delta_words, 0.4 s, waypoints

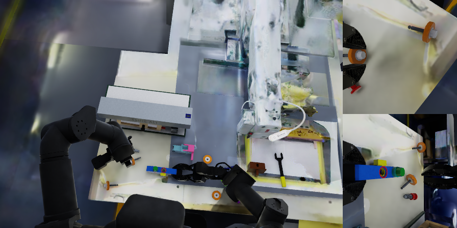R 34 1416 254, -88 46 11, 13 0 99, 26. L -198 1369 301, -2 100 -1, -49 0 87, 27. Camera 1441, 1 93 37, 100 -1 0

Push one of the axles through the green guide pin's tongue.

R right 0 tipaway 0 close 7 L right 5 down 42 near 4 tipaway 0 open 6
